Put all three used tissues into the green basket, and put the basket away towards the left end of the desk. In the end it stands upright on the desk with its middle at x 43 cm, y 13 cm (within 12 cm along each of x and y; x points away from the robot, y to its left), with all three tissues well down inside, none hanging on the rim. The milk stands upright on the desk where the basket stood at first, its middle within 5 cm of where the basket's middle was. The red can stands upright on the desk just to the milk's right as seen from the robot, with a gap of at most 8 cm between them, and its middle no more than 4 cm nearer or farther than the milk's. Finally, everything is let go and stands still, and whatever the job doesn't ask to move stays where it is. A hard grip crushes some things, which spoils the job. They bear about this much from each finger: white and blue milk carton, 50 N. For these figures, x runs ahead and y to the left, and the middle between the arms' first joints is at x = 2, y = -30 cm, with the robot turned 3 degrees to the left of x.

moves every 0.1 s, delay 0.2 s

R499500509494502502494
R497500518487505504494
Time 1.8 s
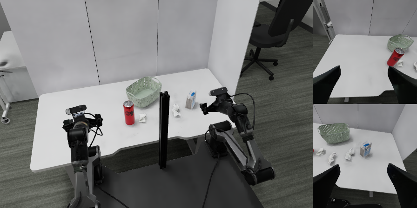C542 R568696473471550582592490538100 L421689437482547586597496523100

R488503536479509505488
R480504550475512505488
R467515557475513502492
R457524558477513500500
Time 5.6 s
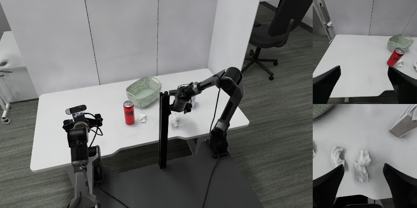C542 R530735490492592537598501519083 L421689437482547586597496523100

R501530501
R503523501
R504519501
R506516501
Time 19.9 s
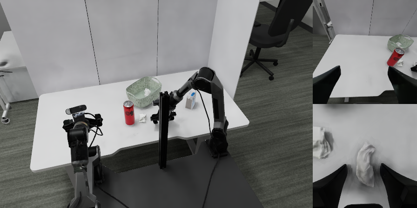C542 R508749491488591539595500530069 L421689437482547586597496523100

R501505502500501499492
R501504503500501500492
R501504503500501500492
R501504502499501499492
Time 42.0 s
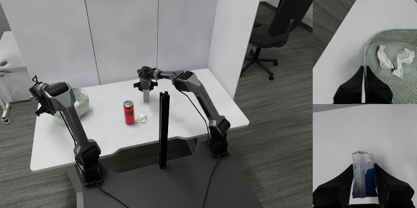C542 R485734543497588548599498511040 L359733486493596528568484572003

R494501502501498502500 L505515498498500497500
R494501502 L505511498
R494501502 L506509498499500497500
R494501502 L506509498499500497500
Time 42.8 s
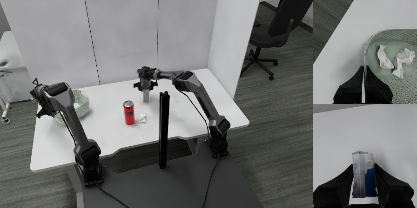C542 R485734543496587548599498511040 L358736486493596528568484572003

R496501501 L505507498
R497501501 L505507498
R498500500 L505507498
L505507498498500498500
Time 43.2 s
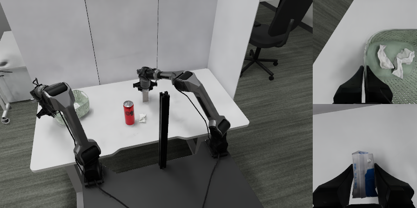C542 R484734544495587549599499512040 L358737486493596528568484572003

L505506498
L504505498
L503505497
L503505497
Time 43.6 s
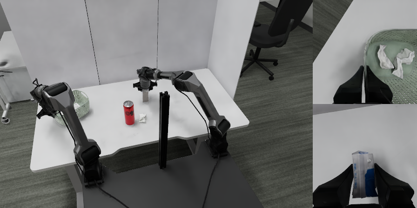C542 R484734544495587549599500512040 L359737486493596528567484572003

L503505497
L503505498
L503504498
L503504498
L503504498
L503504498
L503504498
L503504498
L503504498
R500500500500500500537 L503503497499500498537
R501500500500500500537 L503501498499500498537
R502500499500500499524 L502499498499500499524
R503500499500501499506 L502498499499500499505
R504488492 L500485498500500500500
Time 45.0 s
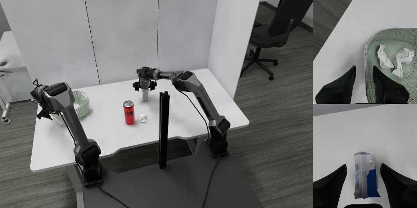C542 R483734544493587549599501512073 L359738485494596527567484573036

R505476486 L499473497501501502500
R506460471499499498500 L501454495503502505500
R508450460498498497500 L503440495504504507500
R509447446498494496519 L515432495504509509540
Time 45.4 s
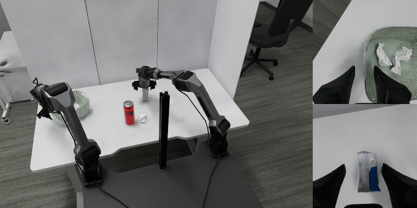C542 R482729542492586550599502513076 L360734485494596527567483573039

R509448437498491496519 L526430496504513510540
R507455430499486496509 L543442500504521510527
R506460426500483497500 L556454504504528511508
R502470423501477497500 L563474505503533510500
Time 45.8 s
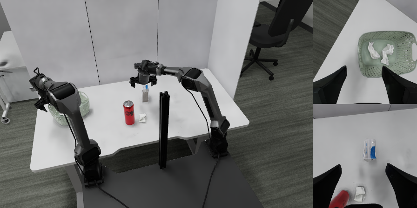C542 R481711525488586549598502522094 L365714484489594533574486565076

R498478421502472498500 L564487505502534510500
R491491430504470500500 L558497505502532508500
R485499440505470502500 L552501506504529508500
R482511456506474502500 L542503506504524507500
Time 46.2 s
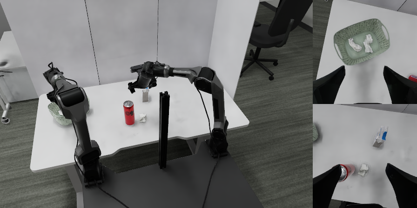C542 R479700500475586545588501548095 L386705486493592539593493535081

R480519469505478502500 L536504506504521506500
R484522485504486502500 L527502505504516504500
R489522496503492501500 L521501504504513503500
R496518501502496499500 L512498503504508502500
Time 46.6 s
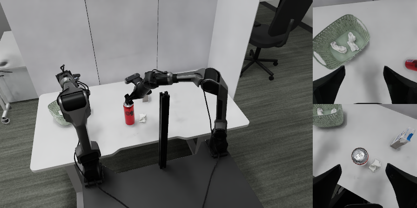C542 R472703485458582539570502571095 L401708487499591541600498508081

R501513502501499497500 L505496503503504502500
R504508502501500497500 L501495503503502501500
R505506502501500497500 L500495503503501501500
R506505503 L500495503503501501500
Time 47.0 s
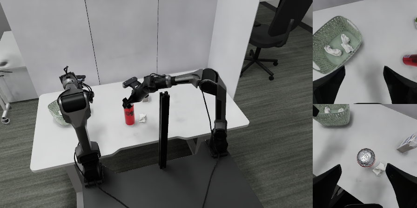C542 R468706484455581538566502575095 L405709487501591542600499499081

R506506503 L500495503
R505506502 L500495502
R505505502 L500495502
R505505502 L500495503
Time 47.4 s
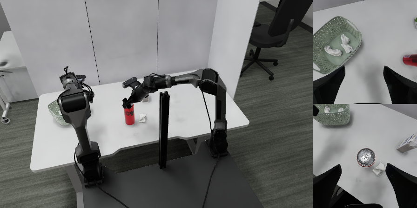C542 R468706484455581538566502575095 L405709487501591542600499499081

R505506502 L500495503
R506505502 L499495503
R506505502 L499495503
R506506503 L500495503
R506506502 L499495503
R505506502 L499495503
R505506502 L499495503
R506506502 L499495503
R506505502 L499495503
R506506503 L499495502
R506506502 L499496501
R505505502 L500498501
R506506502
R506505502
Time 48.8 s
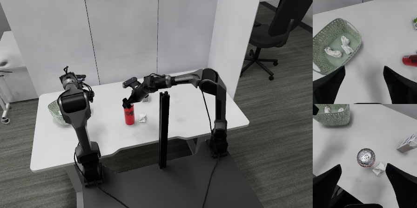C542 R468706484455581538566502575095 L405708488501590544600500498081

R506506502
R506506502
R500518507
R494531513
R491539516
R492540518501502498500
R494534516
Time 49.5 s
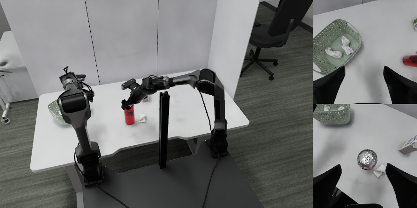C542 R466711485454581538565501576095 L405708488501590544600500498081

R496529514
R498524511
R500520510
R502513508500501498494
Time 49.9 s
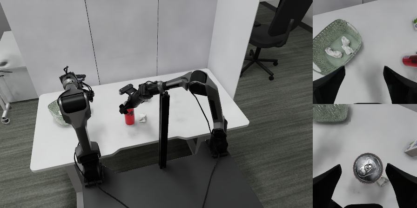C542 R462721489455581538565501576095 L405708488501590544600500498081

R503507507500501498494
R504504506501501498488
R504502505501501499488
R504502504500502499488
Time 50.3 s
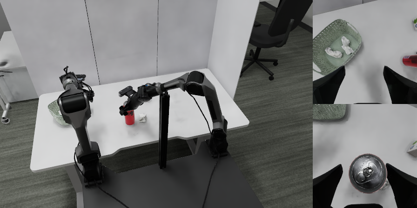C542 R461725490455581538565500576088 L405708488501590544600500498081

R504502504500501499488
R505503504501501498488
R505503504500502498488
R504503504500502499488
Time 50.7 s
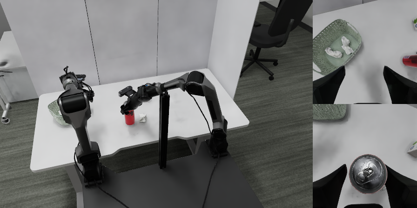C542 R461725490455581538565500576069 L405708488501590544600500498081

R504503503500501499488
R504503503500501498488
R504503503500501498494
R504502503500501499494
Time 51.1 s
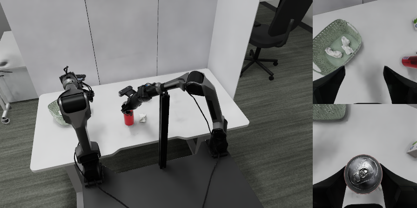C542 R461725491455581538565500576057 L405708488501590544600500498081

R505494503500502499494
R505486503500502499504
R505477503
R505467504
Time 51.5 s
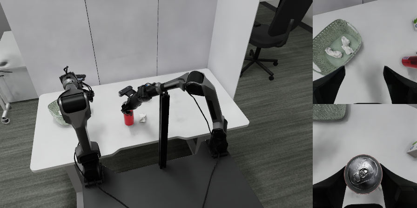C542 R461725490455581538565500576057 L405708488501590544600500498081

R503462504
R500459504502500502500
R500468504502500503500
R501476504502500503500
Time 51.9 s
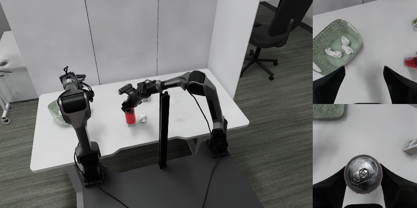C542 R463720490459583537566499575057 L405708488501590544600500498081

R501482504502501503500
R501483504502501502500
R501483504502501503500
R501483504502501503500
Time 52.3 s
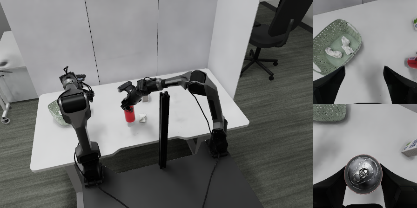C542 R462718490459583537565499576057 L405708488501590544600500498081

R500483504502501503500
R500483504502501503500
R500483504502501503500
R500483504502501503500
R500483504502501503500
R500485504502501503500
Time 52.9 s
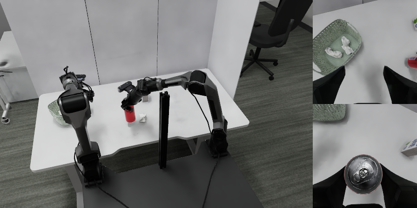C542 R463717490459583537566499575057 L405708488501590544600500498081

R500489503
R500495502
R500498502
R500498502
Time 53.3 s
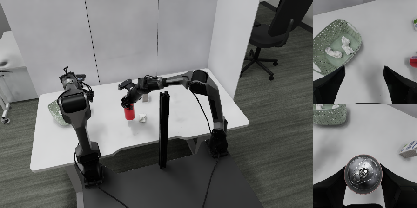C542 R462714491457582538566499575057 L405708488501590544600500498081

R500498501
R500498501
R500498502
R500498501
R500498501
R500499501
R501498501
R500499501
R500499501
R511490504
R523482507
R543482512 L512507506498499500500
R558488516 L524514512496499499500
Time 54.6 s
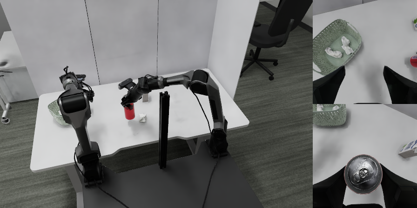C542 R464712491457581539566499575057 L405708488501590544600500498081

R568496526 L542523517494499500500
R569499533 L553531520492500501500
R563500544 L563532520494500502500
R557500551 L567531518496501502500
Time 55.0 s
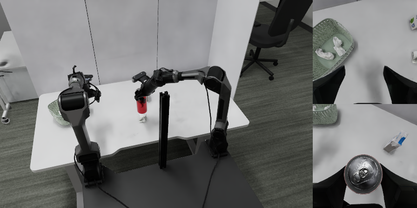C542 R483706498458582539567499574057 L415712492502591541600499498081

R545501560501498501500 L570527514499501502500
R537502567 L572526511500502502500
R523504570 L573524505502503501500
R512507572502499501500 L573523500503504501500
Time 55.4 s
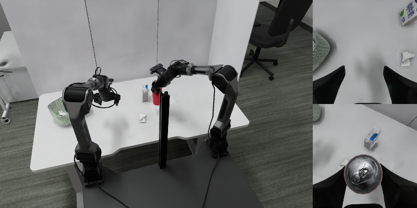C542 R503706516458582539567499574057 L439722496501593536600501495081

R503513563 L569520495503504500500
R498518554 L564518492503504499500
R495524539 L554514491503504499500
R494529528 L546512491503504499500
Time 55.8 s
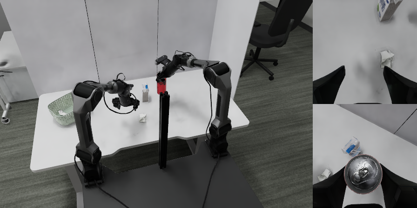C542 R507707539457581540566498575057 L463730495502593538599502490081

R495529517 L535509492503503499500
R496527512 L527508494502502499500
R497521508 L516505497
R498519506 L507504500
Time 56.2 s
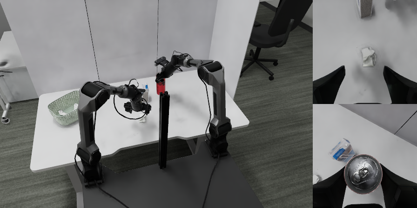C542 R506716547458582538565498576057 L477733491505591540599500486081

R500518503 L503502502
R501517502 L502501502
R501516501 L501501502
R501515502 L501502502
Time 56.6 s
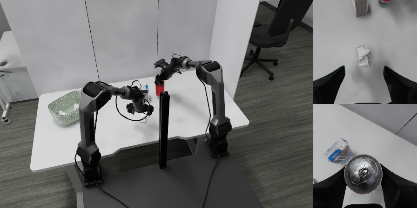C542 R505720548457581539565498576057 L480734491506591541599499486081

R501515502 L501502502
R501515501 L501502502
R502513501 L501502502
R502510501 L501501502
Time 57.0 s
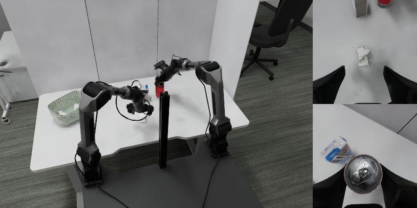C542 R505722548456581539565498576057 L480734491506591541599499486081

R502508501
R502508501
R502508502
R502508501
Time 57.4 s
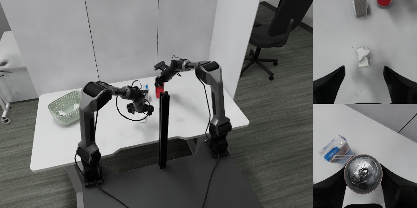C542 R505723548456581539565498576057 L480734491506591541599500485081

R502507501
R502507501
R501507501
R501507501
R502507501
R502507501
R501507501
R502507501
R502507501
R502507501
R501507501
R502507501
R502507501
R501506501
R501505501
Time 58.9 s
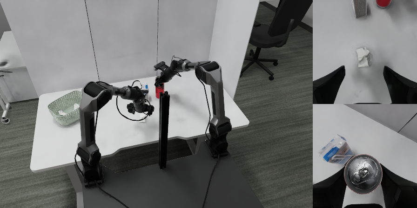C542 R505724548456581539565498576057 L480734491506591541599500485081

R501505501
R501505501
R501505501
R501505501
R501507501
R501509501
R501509500
R501511500
R501512499
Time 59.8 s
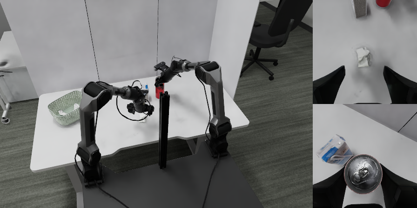C542 R505725549456581540566499576057 L480734491506591541599500485081

R502514498
R502516498
R502518497
R503518496497500498500
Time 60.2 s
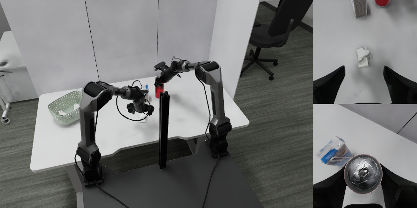C542 R505724549455579541566498575057 L480734491506591541599500485081

R503518496497499498500
R504518495497499498500
R504518495496499498500
R504518495496500498500
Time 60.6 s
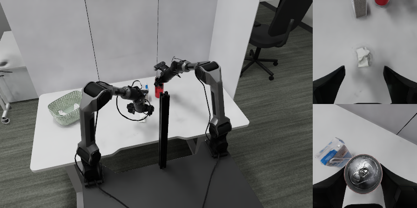C542 R504724550455579542566498575057 L480734491506591541599500485081

R504518495496500497500
R504518494496500497500
R504518494496500497500
R504518494496500497500
R504518494496499497500
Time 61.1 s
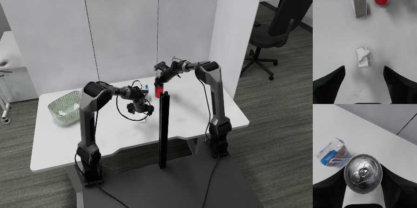C542 R504724550454578542566498575057 L480734491506591541599500485081

R503518494496499497500
R503518494496499497500
R504518494496499497500
R504518494496499497500
R503518494496499497500
R504518494496499497500
R504518494496499497500
R504518494496499497500
R504518494496499497500
R504518494496499497500
R503517494496499497500
R500500500500500500500
R500500500
hold
R500502499
R501502499499500499537
R501503498499500499537
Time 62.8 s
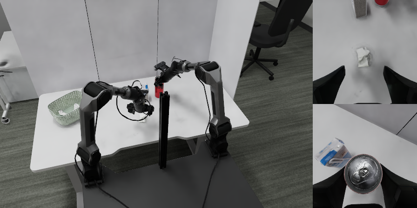C542 R504724550454578542566498575057 L480734491506591541599500485081

R501501498499500500524
R500498498499500500506
R504488495 L501513504500497500500
R508479491 L502527509500495500500
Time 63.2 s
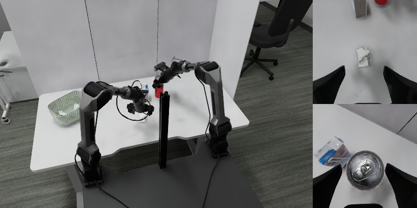C542 R505725550455579542566498575093 L480734491506591541599500485081

R513464486 L503534512500495500500
R517451482 L504534513501496499500
R520445479 L503527512502497498500
R521444478 L503522511502498498500
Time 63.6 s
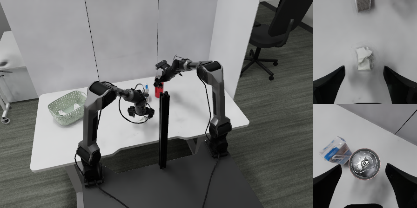C542 R507719548455579541565498576094 L480743493502592540599503490081

R520451479 L502516509
R517456481 L502512507
R513463486 L502510506
R510468489 L502509506
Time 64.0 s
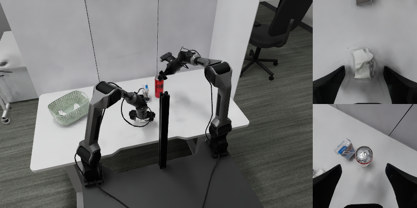C542 R514704542455579541565498576094 L481751495501591541600503492081

R506477493 L501507505501500498495
R503484496 L500507502500500499495
R501488497 L498506500499500499492
R501489498 L497506500499500500492
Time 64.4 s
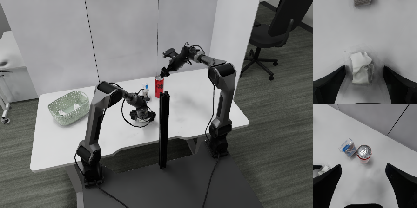C542 R516697539455580540565498576094 L482752497503590543600501491078

R501489498 L496506499499500500492
R501489498 L495506499498499501492
R501489498 L495506499498499501492
R501489498 L495506499498499501492
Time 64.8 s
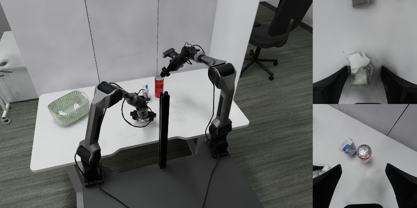C542 R516697539455580540565498576094 L483752497504590543600500491067

R501489498 L495506499499499501492
R500491499 L494506498499499501492
R500494500 L494506498498499501492
R500498500 L494506497498500501492
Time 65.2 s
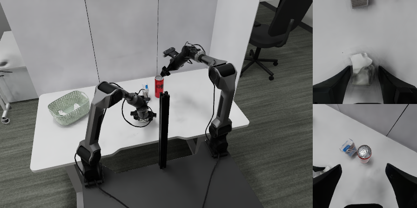C542 R517695539455579541565498576094 L483752497504590543600500491055

L494506497498500501492
L494506497498499501492
L494506497498499501492
L494506497498499501495
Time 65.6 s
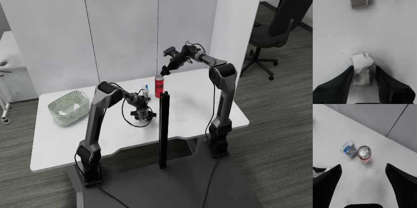C542 R517694539455579541566499575094 L483752498504590543600500490045

L494506497498499501495
L493494496498499501506
L493481494
L493470490
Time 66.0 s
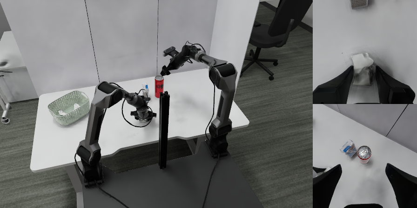C542 R517694539455579541566499575094 L483752497504590543600500490045

L495462488
L497466488
L499472488
L500483491
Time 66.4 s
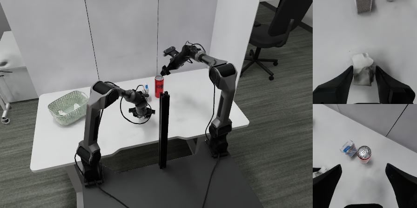C542 R517694539455579541566499575094 L481744496503591542600501492045

L500491494
L500495496
L501496497
L501496497
